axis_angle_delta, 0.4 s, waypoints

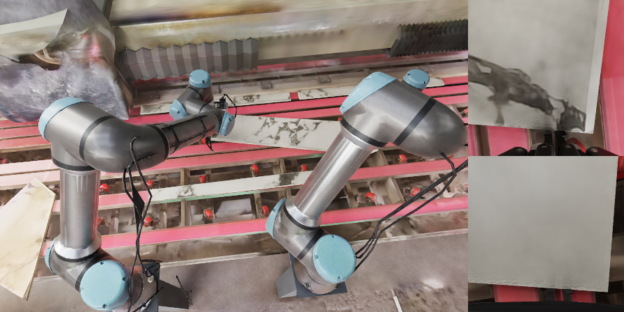R 514 -712 14, -1 -1 -100, 99 -14 0, 10. L 611 19 15, -1 0 -100, -99 12 1, 6. Camera -105 -40 1002, 50 -3 -86, -11 -99 -2

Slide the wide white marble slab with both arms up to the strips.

right position: 0.8 0.4 0.1; rotation: 0.44 -0.07 0.90 1.1; gripper: 0.9
left position: 0.0 -0.4 0.1; rotation: -0.11 -0.68 0.72 0.7; gripper: 0.7
